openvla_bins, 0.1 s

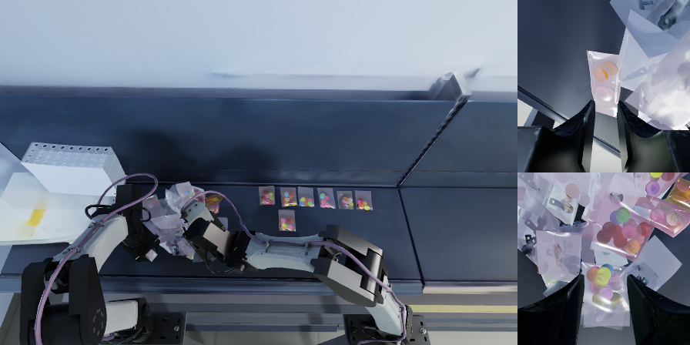R -150 189 899, -51 -12 85, 71 -61 34, 45. L -312 228 890, -16 43 89, 65 -64 42, 23. Camera 898, 2 -53 -85

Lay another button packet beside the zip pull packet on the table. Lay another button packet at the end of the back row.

137 122 123 128 128 131 122 128 125 123 128 128 128 59
